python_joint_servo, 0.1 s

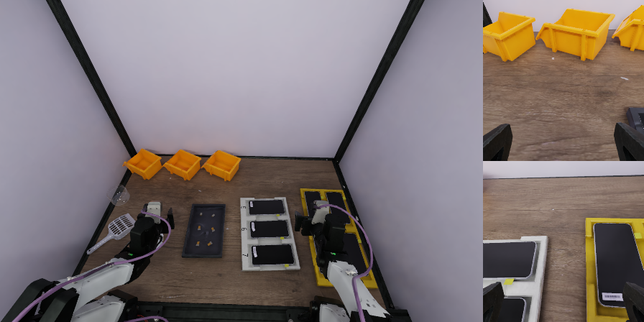R joints -7 61 19 15 -12 -2, 330 -312 127, 89 9 -45, 7 -100 -6, 88. L joints -17 68 13 34 -20 -5, 331 272 120, 94 9 -33, 8 -100 -5, 74. Camera -83 -48 859, 69 0 -73, 2 -100 1
right.servo_j([-0.129, 1.062, 0.337, 0.260, -0.213, -0.035])
right.gripper.move(0.088)
left.servo_j([-0.296, 1.188, 0.235, 0.591, -0.355, -0.092])
left.gripper.move(0.074)

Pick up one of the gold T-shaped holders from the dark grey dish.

right.servo_j([-0.196, 1.051, 0.508, -0.239, -0.244, -0.141])
left.servo_j([-0.473, 1.092, 0.329, 0.149, -0.467, -0.242])
left.gripper.move(0.068)
